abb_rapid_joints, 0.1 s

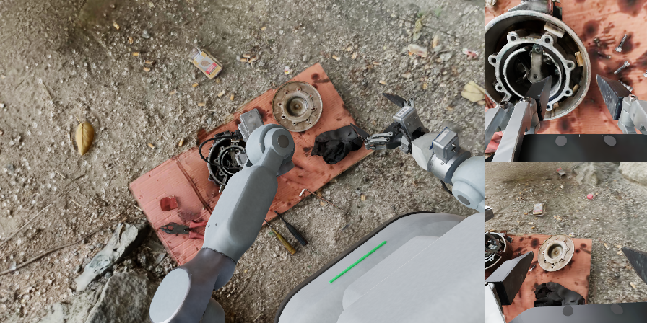R joints -114 74 29 123 11 -13 3, 308 -220 255, 82 10 -56, 12 -99 1, 101. L joints 27 -71 49 -76 -108 34 -65, 393 37 69, 13 4 -99, -18 -98 -7, 54. Camera 281 149 1283, 9 -7 -99, -58 -81 0
T_ROB_R: MoveAbsJ [-113.9,73.5,28.6,122.7,11.4,-13.5,2.6], vmax, fine, tool0;
T_ROB_R: g_MoveTo 101.4;
T_ROB_L: MoveAbsJ [26.7,-70.7,48.7,-76.4,-108.1,34.3,-65.1], vmax, fine, tool0;
T_ROB_L: g_MoveTo 53.6;

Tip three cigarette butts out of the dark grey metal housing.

T_ROB_L: MoveAbsJ [25.3,-70.9,51.5,-75.3,-109.0,32.6,-63.6], vmax, fine, tool0;
T_ROB_L: g_MoveTo 52.7;
